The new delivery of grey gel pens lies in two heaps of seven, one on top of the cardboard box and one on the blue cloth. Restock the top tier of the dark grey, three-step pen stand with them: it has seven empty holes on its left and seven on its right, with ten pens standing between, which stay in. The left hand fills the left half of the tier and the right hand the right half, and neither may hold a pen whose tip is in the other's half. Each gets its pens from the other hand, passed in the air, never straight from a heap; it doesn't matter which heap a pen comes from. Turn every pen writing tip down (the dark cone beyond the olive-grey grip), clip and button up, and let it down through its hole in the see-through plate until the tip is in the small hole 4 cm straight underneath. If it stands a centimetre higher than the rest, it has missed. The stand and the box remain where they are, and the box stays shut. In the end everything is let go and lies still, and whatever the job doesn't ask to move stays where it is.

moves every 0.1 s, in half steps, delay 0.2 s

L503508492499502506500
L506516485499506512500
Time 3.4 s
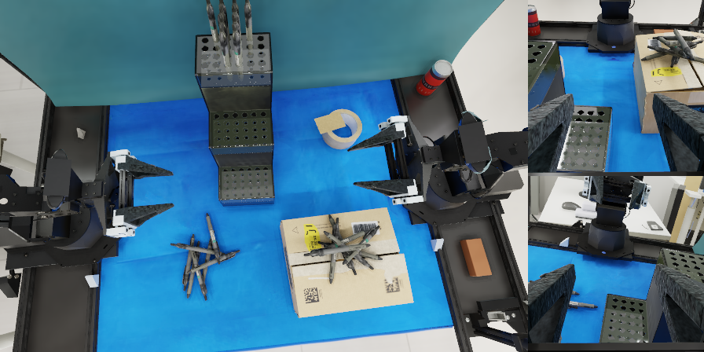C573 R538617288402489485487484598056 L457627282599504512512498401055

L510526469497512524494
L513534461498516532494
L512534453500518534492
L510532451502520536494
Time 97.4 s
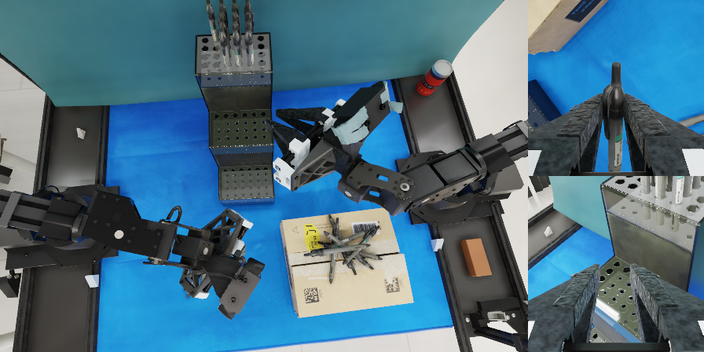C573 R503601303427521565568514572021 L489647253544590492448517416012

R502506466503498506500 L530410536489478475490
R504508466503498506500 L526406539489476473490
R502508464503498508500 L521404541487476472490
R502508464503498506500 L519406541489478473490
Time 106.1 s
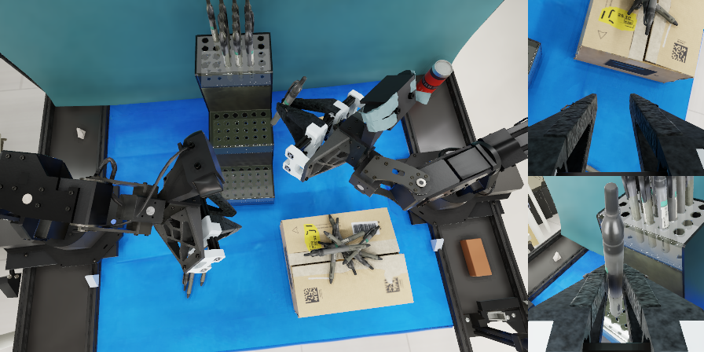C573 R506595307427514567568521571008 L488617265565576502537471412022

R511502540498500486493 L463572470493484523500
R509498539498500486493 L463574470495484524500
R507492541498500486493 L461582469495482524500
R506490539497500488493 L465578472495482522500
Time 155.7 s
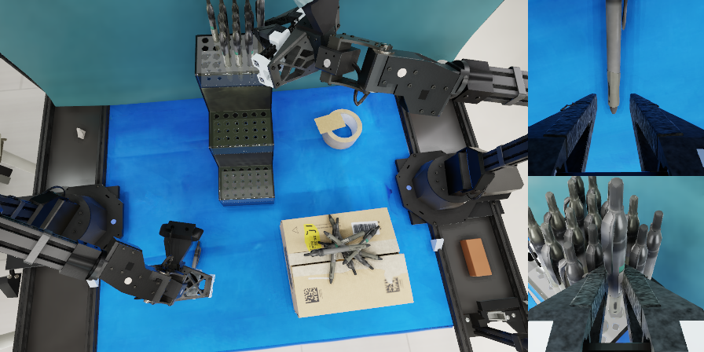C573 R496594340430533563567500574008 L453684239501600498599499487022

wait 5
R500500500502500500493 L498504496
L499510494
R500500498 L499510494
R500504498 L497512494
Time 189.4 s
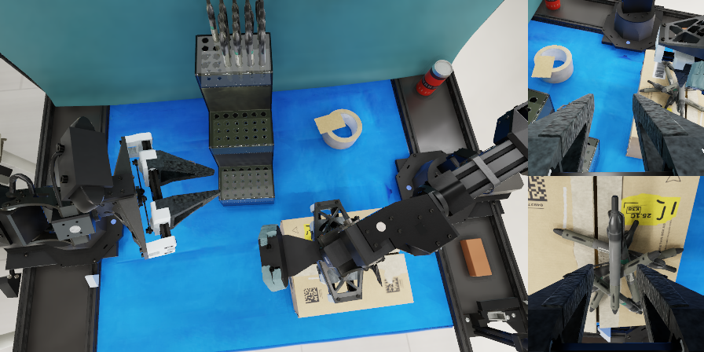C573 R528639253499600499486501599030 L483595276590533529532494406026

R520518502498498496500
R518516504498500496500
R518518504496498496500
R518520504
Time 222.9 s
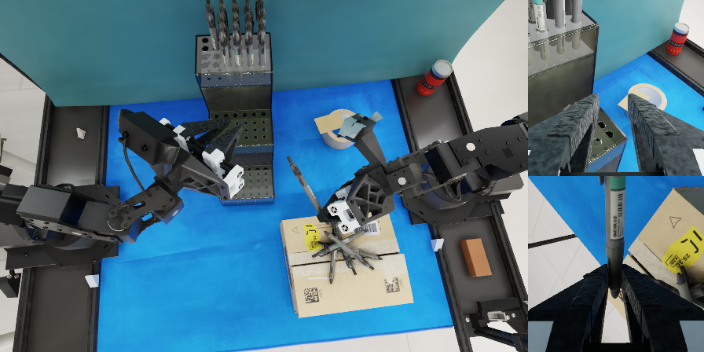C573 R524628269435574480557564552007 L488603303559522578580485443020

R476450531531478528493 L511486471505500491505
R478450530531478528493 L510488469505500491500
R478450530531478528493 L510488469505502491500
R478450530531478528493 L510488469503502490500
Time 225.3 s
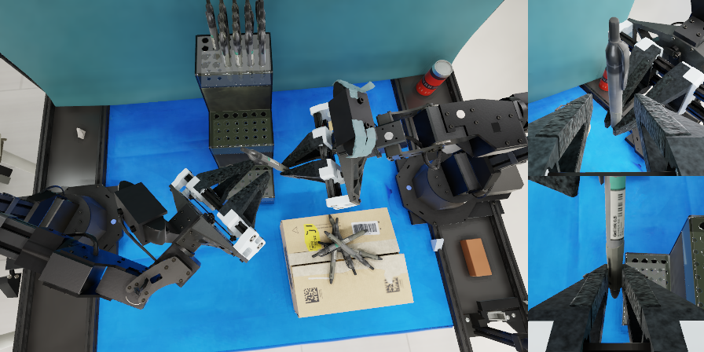C573 R506609284414550491489500599007 L498596282568498574568464436028

R498490504 L512492516
R498494500 L512492520
R498496500 L513494524
L510494517
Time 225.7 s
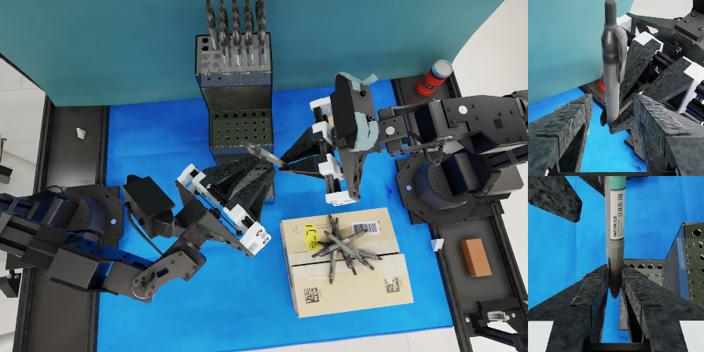C573 R505607285413549491490500600007 L500596284568498573568464436028

L505490513
L503490508
L503492508
L501492508
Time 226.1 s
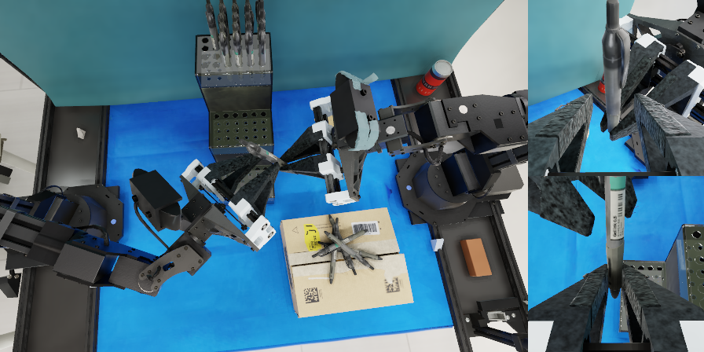C573 R505607285413548491490500600007 L501596285568498573568464436028

L501492508
L501494508
L499498506
hold
hold
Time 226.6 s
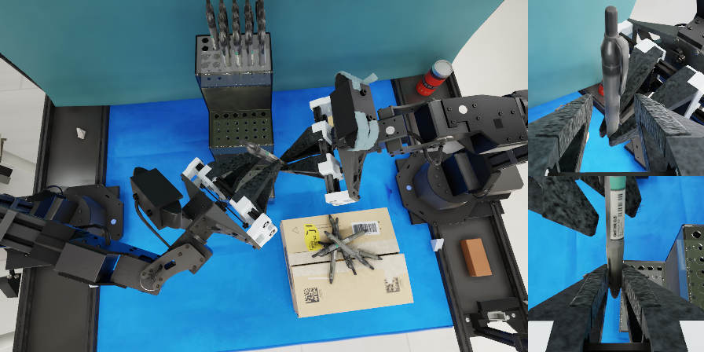C573 R505607285413548491490500600007 L502595286567497574568464437028

hold
hold
L500500500500500500471
L500500498500502500471
L500500500500500500485
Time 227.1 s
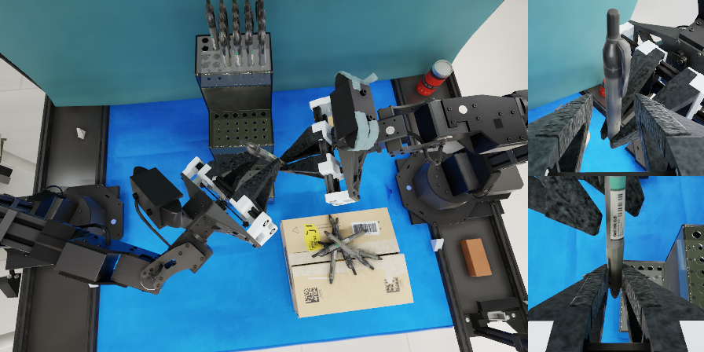C573 R505607285413548491490500600007 L502595286567497574569464437022

L500500500500500500492
L500500500502500500492
L500500500500500500492
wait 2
R502502498500500500516
R500500500500500500516
R502500500500500500512
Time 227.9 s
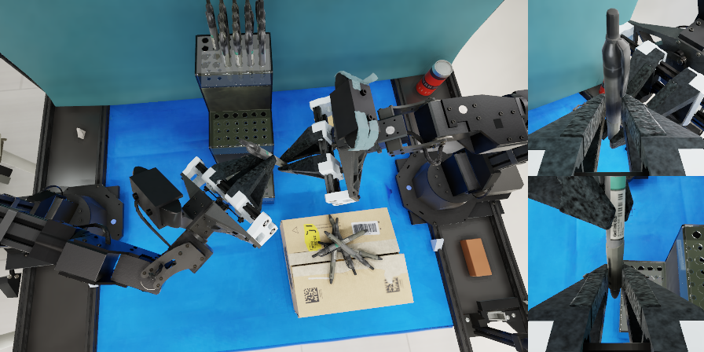C573 R505607285413548491490500600009 L502595286567497574569464437009

hold
hold
hold
hold
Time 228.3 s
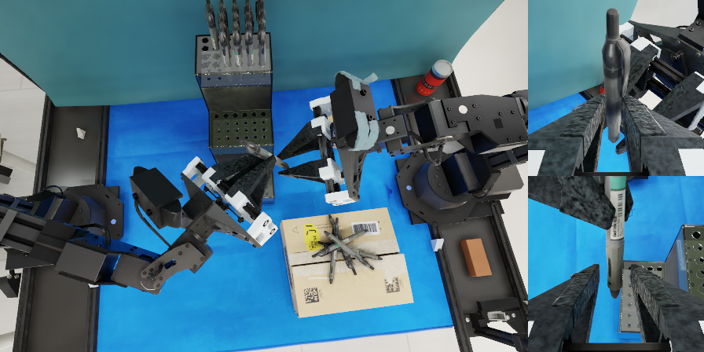C573 R505607285413548491490500600022 L502595286567497574569464437009

R514490500
R528484501
R543484497506496499500 L497500506500500502492
R549488492511490495500 L497500512500498504492
R539512478521482490500 L493502523499496508492
R526534467530476485500 L488498533499494510492
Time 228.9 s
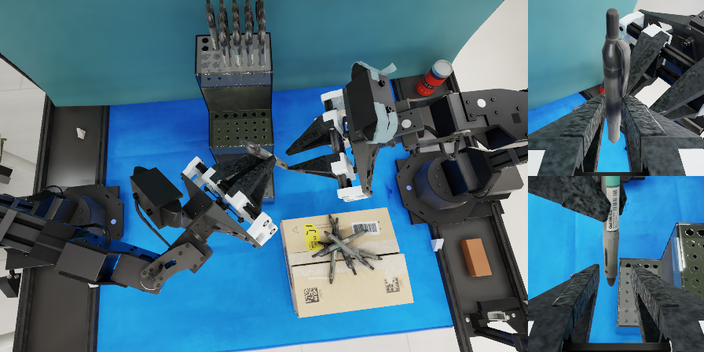C573 R509604286412547492491500600022 L502595286567497574568464437009

R517544462532472484500 L483494538499494510492
R515548461534470484500 L481490538499494510492
R514550465532472484500 L481490538497494510492
R514552463532470484500 L481490540497494510492
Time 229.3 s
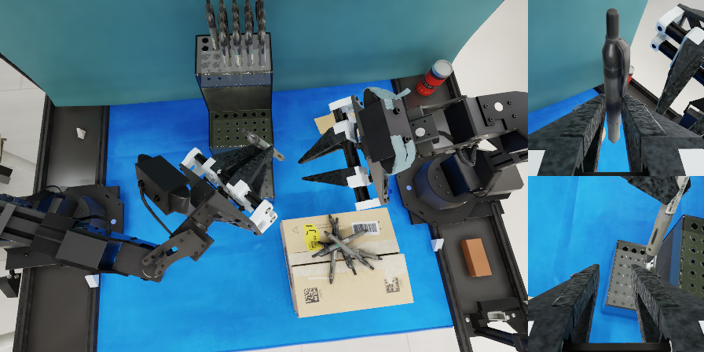C573 R514606282417554489476483596022 L501597291565502576573469439009

R516550466534470484500 L482492536497494510492
R516550464534470484500 L480490536497494510492
R518548464532470484500 L480486536495496509492
R520546466532468484500 L479486538495496509492
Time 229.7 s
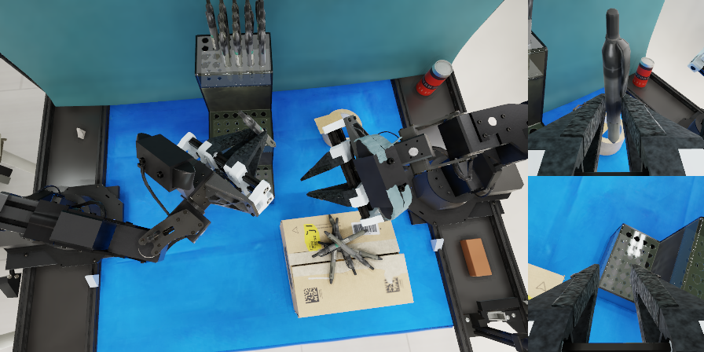C573 R516612277423563487459467585022 L498597297562508578577475441009

R522544468532468486500 L480486536495496507492
R522542470532468486500 L478486536497496508492
R522538470530468485500 L478484534497498508492
R524542471530468485500 L478486534495498509492
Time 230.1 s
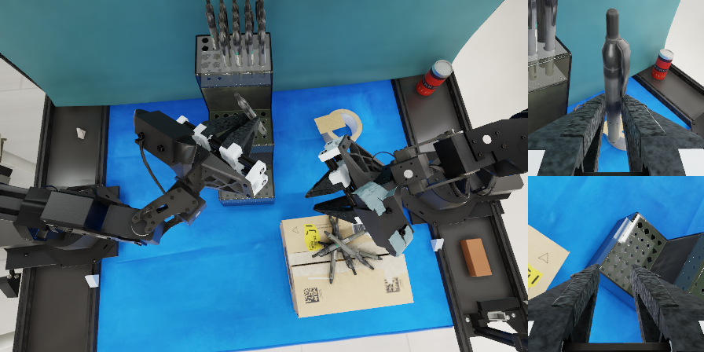C573 R519618272430571487442455568022 L495597304559514579580480444009

R521538472530466487500 L478486534495498507492
R524536471530466485500 L476484535495498507492
R525538475530466485500 L476484533497498508492
R525532475528466487500 L476482533497500508492
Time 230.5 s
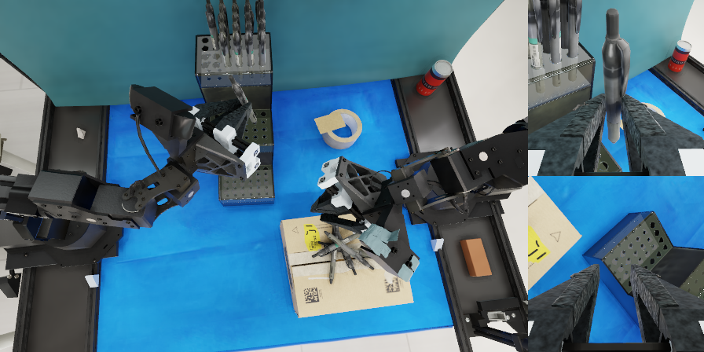C573 R523624268438577488427449546022 L492597309557520580582485445009

R525528475527466489500 L476482531495500505492
R527532475528466487500 L476482529495500505492
R527528475528466487500 L477482527495500505492
R527528477528464487500 L474482529495502505492
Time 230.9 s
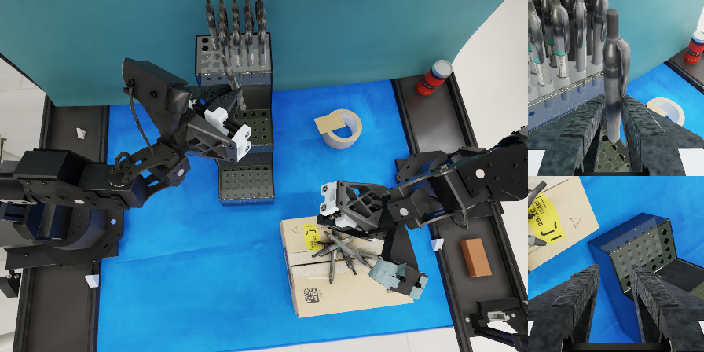C573 R526628264445583490417448521022 L488596315555525580583490446009

R527526479528464487500 L472478529497502506492
R527524479526464487500 L475480527497502506492
R527522479525464489500 L475478527498504504492
R526522481525464489500 L475478525498504504492
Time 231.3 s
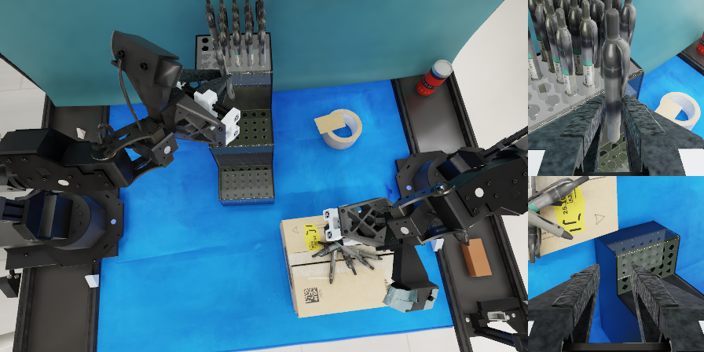C573 R530633262452588494412452497022 L485595319554530579584493446009

R528520481525464489500 L475476525498504504492
R528522483526464487500 L473476523
R530520483526464487500 L473474521498504502492
R530520485526464487500 L473476521500506502492
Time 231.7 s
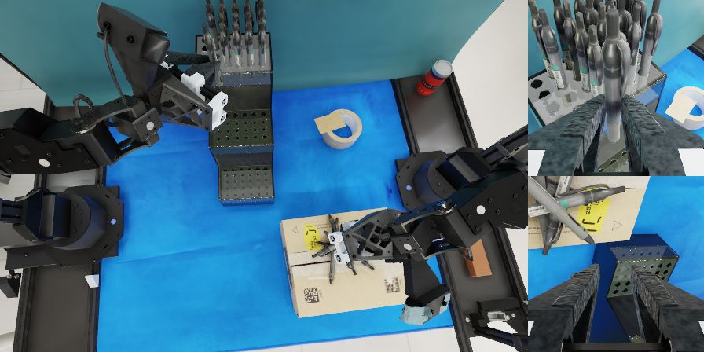C573 R534636259458591498413460471022 L480593324553533578583497444009

R530518485526464487500 L475474521500506500492
R530518485526462487500 L476474519500506500492
R530518487524462485500 L487480523
R529516489526462485500 L495482528500504498492
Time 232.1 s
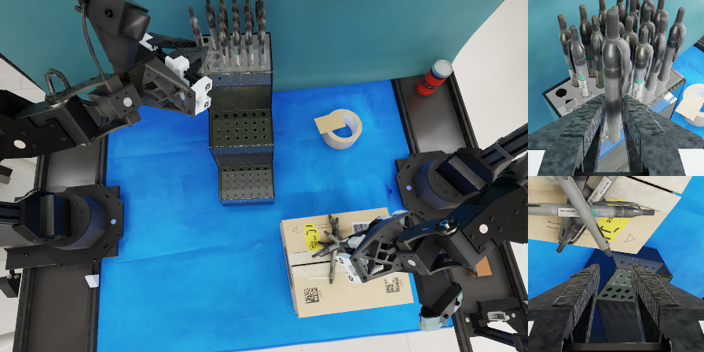C573 R539640257466594504421474445022 L475590329555535576581500442009

R525512491521468488500 L506492531
R521508490517476490500 L515498528
R517506492513480493500 L519502524
R515506494511484493500 L520504518
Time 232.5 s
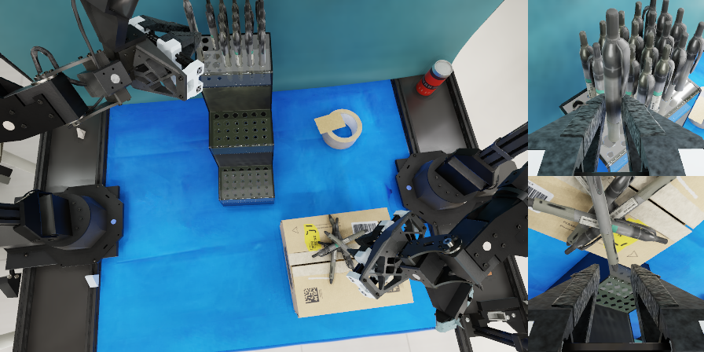C573 R543642255470595510431486429022 L473588333555535575580501441009

R513508495509486493500 L516502516
R512506497509488495500 L514498516
R513506495509488495500 L514502516
R513506495509486495500 L512500516
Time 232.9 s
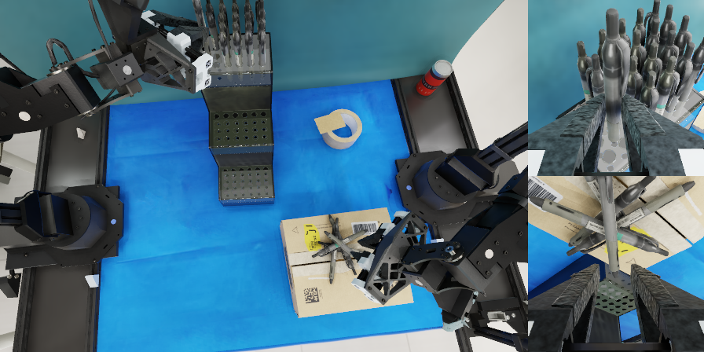C573 R545642255472595513438493422022 L476589337556535575580500440009

R513506495509488495500 L511500513
R510506497507492495500 L509498507
R508504499504496496500 L506496503
R506504497 L506496501
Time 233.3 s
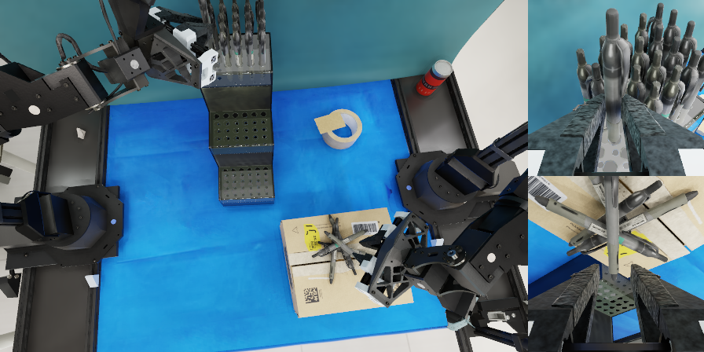C573 R546643254473595514443496418022 L477590339555536575580500441009

R506502499 L506496501
R506504499 L506494501
R504502498 L504496500
R502504500
hold
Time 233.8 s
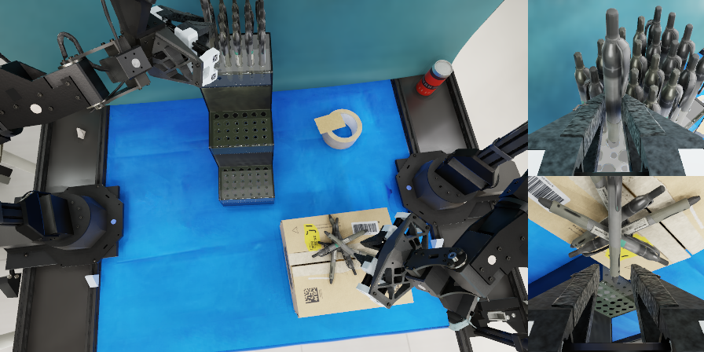C573 R547643254474595515443497418022 L478590339556535575580500440009

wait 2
R498504502498500502505 L500504502
R493506505496498504505 L498510502
R493508507 L496514504502500500492
R492510513496500502500 L496516502
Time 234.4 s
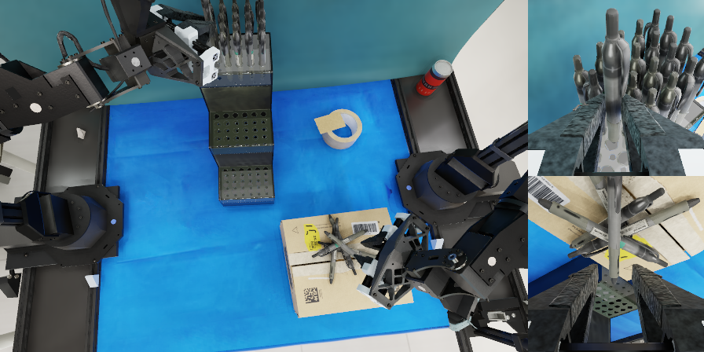C573 R546643254474595514444497417025 L478589339557535575580500440009

R492510517494500503500 L496518502
R492510519496502504500 L496518500
R492510517494502503500 L496520500
R492512517494500503500 L496518500
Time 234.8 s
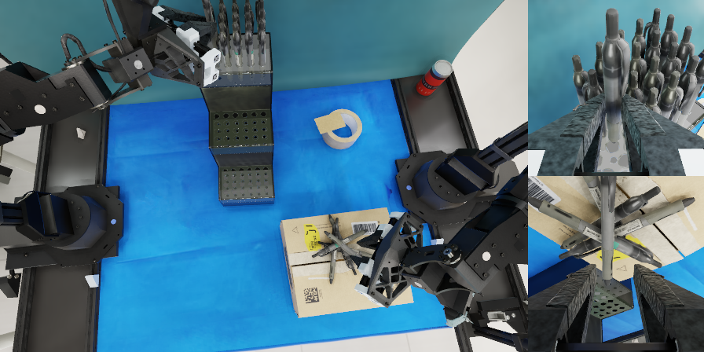C573 R545645254471595511447494416026 L479590340557533575580501439009

R494510517494502503500 L494516499
R494510517496502504500 L494516499
R492510517494502503500 L494512499
R494510517 L496512500
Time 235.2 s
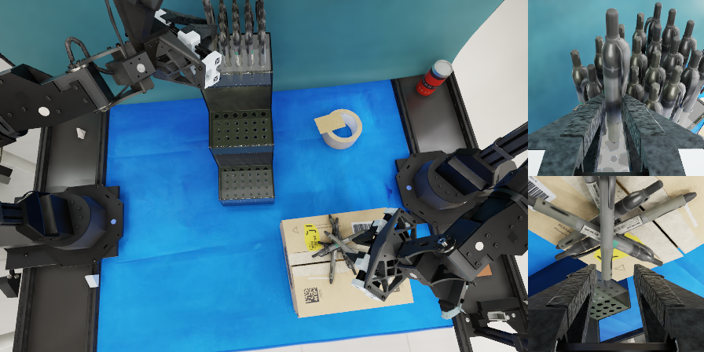C573 R543646255469595508448491415026 L479592340557533575580501439009

R494510517494502501500 L494512499
R492510515494500503500 L496506500
R492510515494502503500 L496502498
R492510517494502503500 L496498498
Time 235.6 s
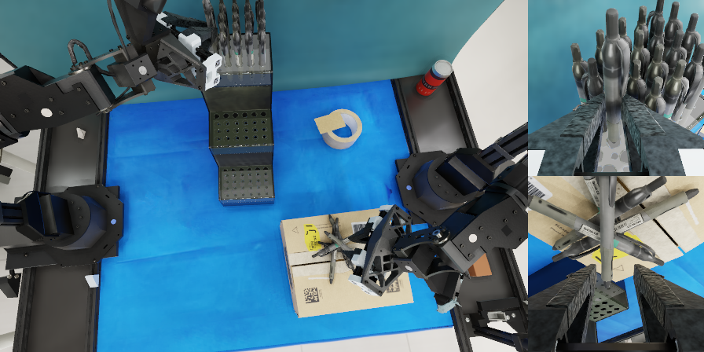C573 R542647256467594506449487415026 L479593340557534575580501440009

R492512517494502503500
R494510515494502503500
R494512517494500503500
R494512517494500503500
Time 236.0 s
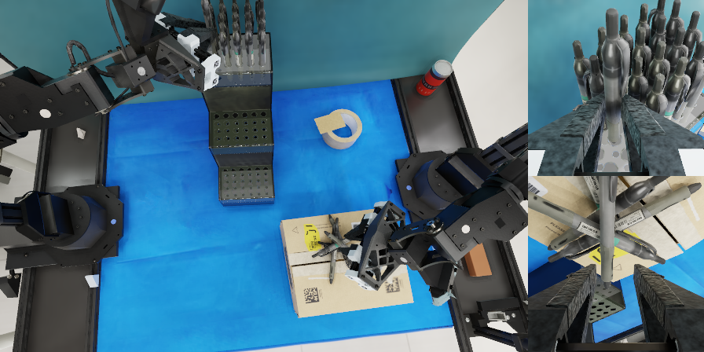C573 R540649258465594502450483415026 L478593340556534575580501440009

R494512517
R498506514
R501504510
R501504508
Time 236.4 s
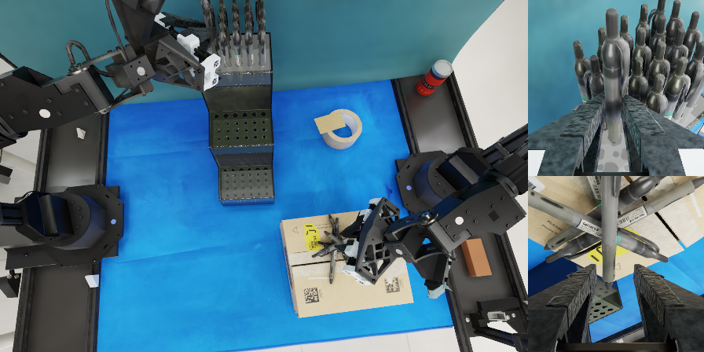C573 R539650259463593499452480415026 L478593340556534575580501440009

R501504508
R501504510
R501502508
R502502504
hold
